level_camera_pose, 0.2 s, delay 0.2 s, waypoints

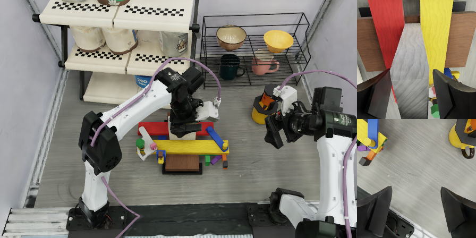R 300 728 408, -39 74 54, 81 0 59, 75. L 4 795 464, 30 95 -2, -6 0 -100, 60. Camera 953, -1 85 53, 100 1 0
R575682352461574554581500559075 L501699366530595498494500400060

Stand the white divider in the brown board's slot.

R575682352460575553580500559076 L501696366532595500498501400061
